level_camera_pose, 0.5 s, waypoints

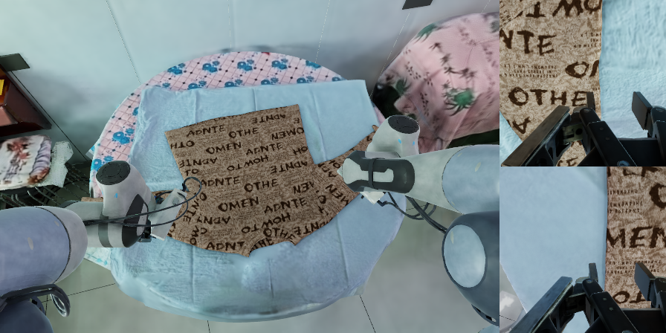R 359 884 453, 0 100 0, -65 0 76, 44. L -286 881 321, 0 100 1, -31 1 -95, 44. Camera 970, 0 85 53, 100 0 0
R590721363500600500435500576044 L429720330500600501469501405044

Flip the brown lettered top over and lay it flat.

R590739365501600499438501578044 L432739333500600500471500404044
